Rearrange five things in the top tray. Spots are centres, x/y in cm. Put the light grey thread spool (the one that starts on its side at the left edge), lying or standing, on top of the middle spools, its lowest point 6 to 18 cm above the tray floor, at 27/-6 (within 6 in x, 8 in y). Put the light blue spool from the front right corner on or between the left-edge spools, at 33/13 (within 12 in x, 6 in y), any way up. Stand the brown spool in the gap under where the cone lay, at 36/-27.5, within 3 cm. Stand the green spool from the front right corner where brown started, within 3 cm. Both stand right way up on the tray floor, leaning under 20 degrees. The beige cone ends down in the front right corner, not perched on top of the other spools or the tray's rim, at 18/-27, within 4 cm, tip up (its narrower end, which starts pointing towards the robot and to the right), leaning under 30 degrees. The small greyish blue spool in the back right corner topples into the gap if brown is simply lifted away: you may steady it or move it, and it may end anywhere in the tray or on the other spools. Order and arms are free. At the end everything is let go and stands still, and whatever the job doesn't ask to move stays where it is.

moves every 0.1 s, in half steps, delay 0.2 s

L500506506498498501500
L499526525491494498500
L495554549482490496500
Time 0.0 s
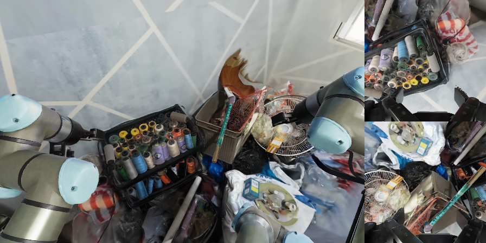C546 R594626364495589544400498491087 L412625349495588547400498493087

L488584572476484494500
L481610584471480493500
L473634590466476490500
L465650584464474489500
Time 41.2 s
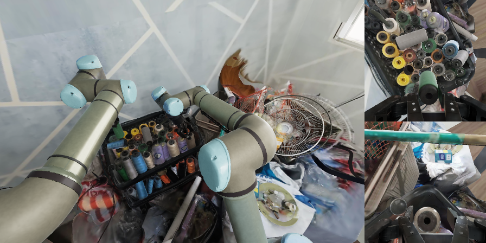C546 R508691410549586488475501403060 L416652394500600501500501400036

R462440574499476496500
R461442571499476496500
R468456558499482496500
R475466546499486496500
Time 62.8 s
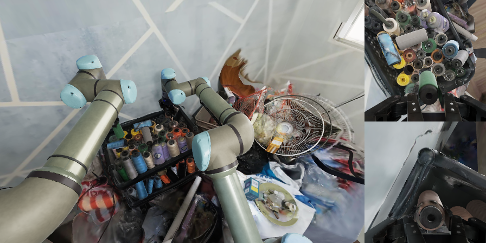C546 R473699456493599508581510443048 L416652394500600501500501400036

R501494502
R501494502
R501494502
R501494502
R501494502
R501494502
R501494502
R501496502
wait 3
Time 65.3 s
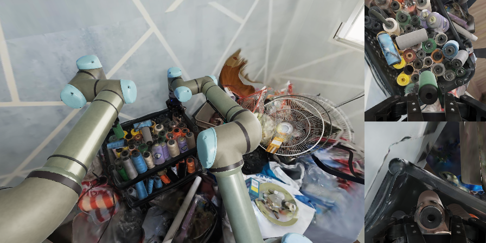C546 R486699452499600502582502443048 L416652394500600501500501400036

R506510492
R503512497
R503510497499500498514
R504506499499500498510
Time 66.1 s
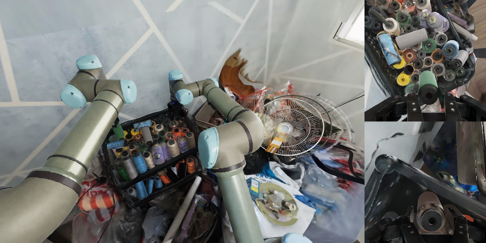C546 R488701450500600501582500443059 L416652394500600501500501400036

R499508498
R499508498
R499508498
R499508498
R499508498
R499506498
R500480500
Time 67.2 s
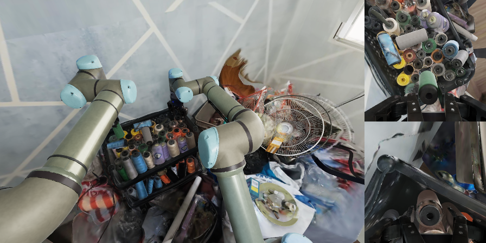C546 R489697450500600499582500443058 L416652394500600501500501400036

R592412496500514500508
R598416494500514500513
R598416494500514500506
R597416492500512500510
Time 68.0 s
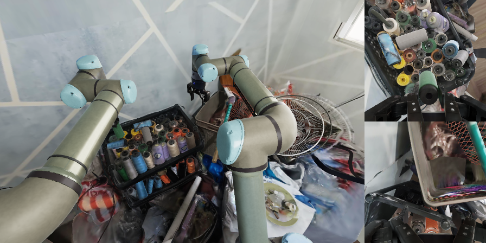C546 R521667448500600500573500431076 L416652394500600501500501400036

R598416494500512500505
R579428495500510500507
R563440495502510499500
R534464497
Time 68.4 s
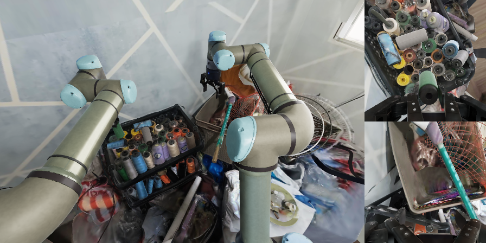C546 R538653447500600499567499426085 L416652394500600501500501400036

R516482500
R502494499
R500494500
R500494500
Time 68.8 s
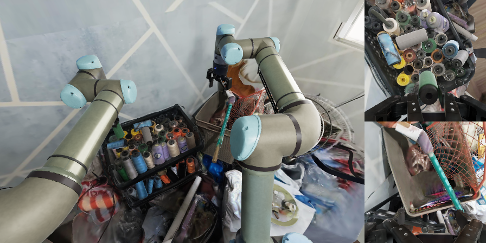C546 R544647446500600500564500423087 L416652394500600501500501400036

R502494499
R502494499
R502494499
R500494500
R500494500
R500494500
R502496499
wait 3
L505500509
L517496533
L537494567
L558492600
L579498624
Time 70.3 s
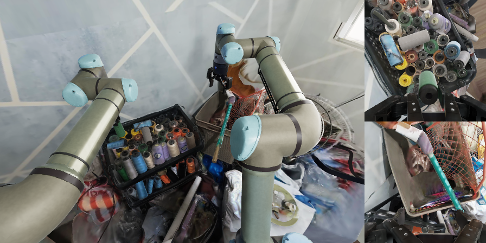C546 R545647446500600500564500423087 L418651398500600501500501400036

L597504637
L613516643
L624526645
L632538636
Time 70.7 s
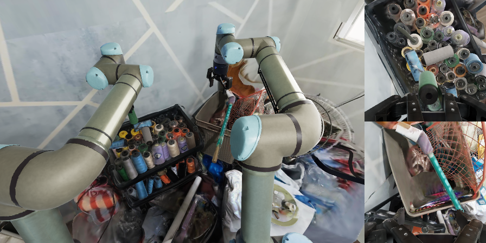C546 R545647446500600500564500423087 L433651420501600502500502400036

L632548622
L629554604
L618556584
L602552564
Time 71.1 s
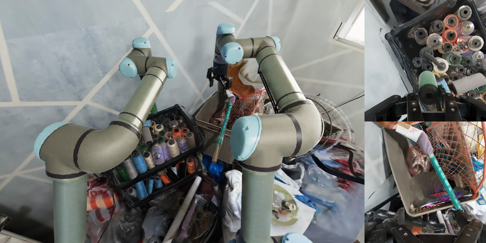C546 R545647446500600500564500423087 L456658445501600501500501400036

L578544545
L549528526
L520514511
L505504503
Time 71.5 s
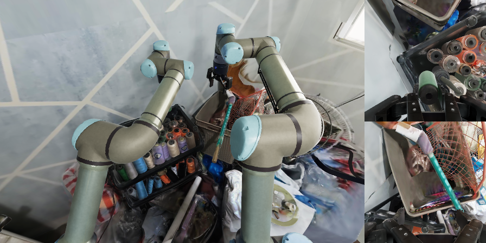C546 R545647446500600500564500423087 L474666456501600501500501400036

hold
hold
hold
L501514502
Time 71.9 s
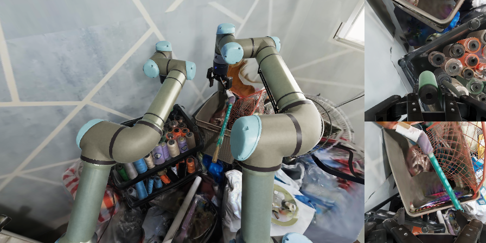C546 R545647446500600500564500423087 L476667457500600501500501400036

L501526504
L503534503
L503534503498498499490
L502534501
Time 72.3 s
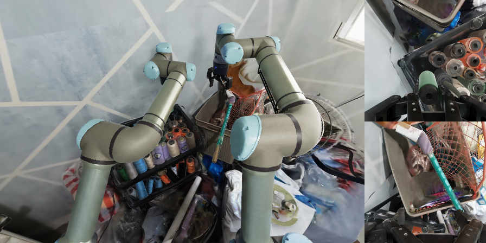C546 R545647446500600500564500423087 L476669457500600501500501400036

L501534502
L498532501
L498530501
L498528501
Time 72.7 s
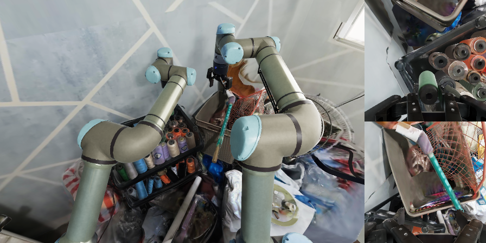C546 R545647446500600500564500423087 L476676458501600500501500400036

L498528501
L498528501
L498518501
L498518501
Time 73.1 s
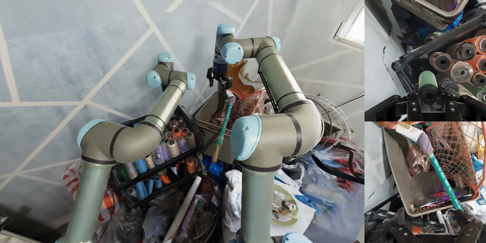C546 R545647446500600500564500423087 L476682458501600500501500400036

L498522501
L498530501
L498530501
L498532501
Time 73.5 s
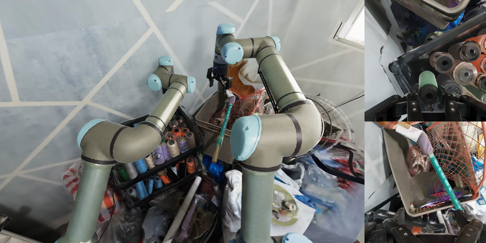C546 R545647446500600500564500423087 L476687458501600500501500400036

L498534499
L498534499
L498526499
L498526501
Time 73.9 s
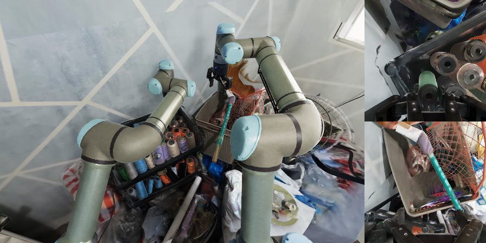C546 R545647446500600500564500423087 L476692458501600500501500400036

L498530501
L498534501
L498534501
L498522501
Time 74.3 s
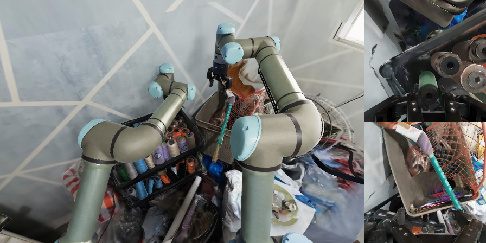C546 R545647446500600500564500423087 L476697458501600500501500400036

L498518499
L498514499
L498512499500500500514
L498504501500500500510
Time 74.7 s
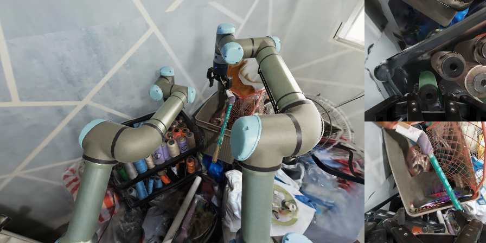C546 R545647446500600500564500423087 L476701458501600500501500400036

L498502501500500500510
L498502501500500500507
hold
hold
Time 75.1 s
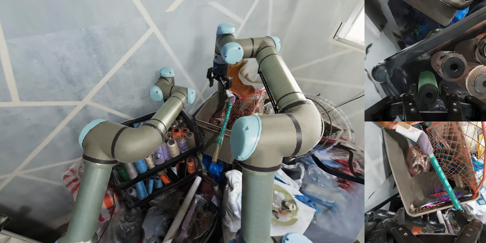C546 R545647446500600500564500423087 L476702458501600500501500400046

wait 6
L500474500
L500448500
L488414478500500500509
L476398459502500499509
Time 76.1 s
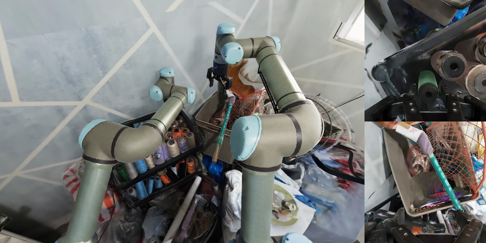C546 R545647446500600500564500423087 L476700458501600500501500400046

L464394437502500499522
L461398432502500499514
L457400427500500500525
L457402427500500500513
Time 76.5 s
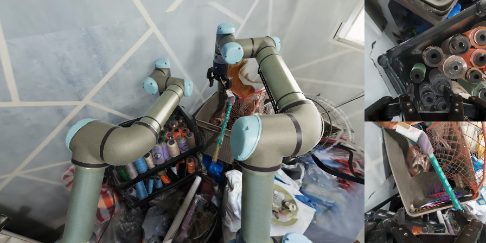C546 R545647446500600500564500423087 L472684450501600500501500400061

L465418439500500500519
L472432450502500499508
L486462473502500499507
L494480487
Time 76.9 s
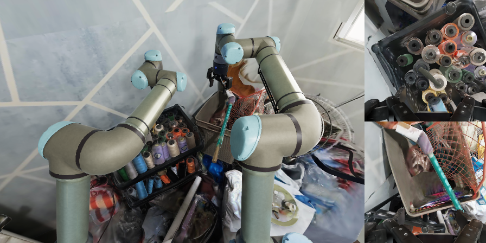C546 R545647446500600500564500423087 L464668438501600500501500400083

L500496500
L500496500
L500496500
L500496500
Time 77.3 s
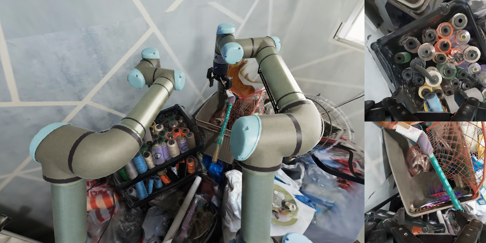C546 R545647446500600500564500423087 L463665435501600501501501400087

L500496500
L500496500
L500496500
L500496500
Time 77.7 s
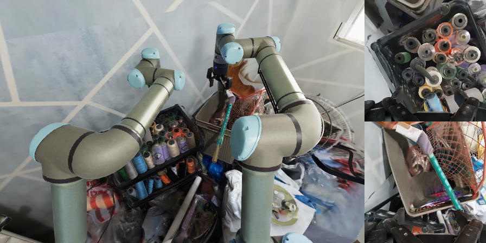C546 R545647446500600500564500423087 L463665435501600501501501400087

hold
hold
hold
hold
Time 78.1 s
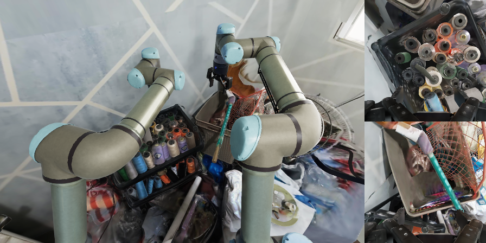C546 R545647446500600500564500423087 L463665435501600501501501400087

hold
hold
hold
hold
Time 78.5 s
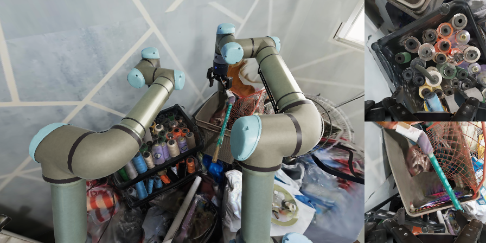C546 R545647446500600500564500423087 L463664435501600501501501400087

done
